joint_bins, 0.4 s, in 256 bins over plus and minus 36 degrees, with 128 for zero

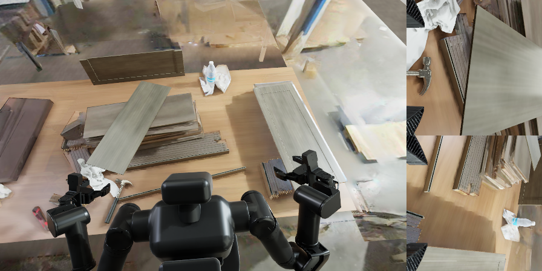R joints 27 -26 -74 -152 -8 74 86, 267 -437 334, 73 32 -60, 41 -91 0, 105. L joints 35 25 59 -142 16 65 -57, 297 473 216, 71 -20 -67, -26 -97 2, 105. Camera -175 -42 1289, 55 -3 -83, -8 -100 -2

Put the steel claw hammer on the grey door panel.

128 128 128 128 128 128 128 255 118 119 65 154 78 116 148 255
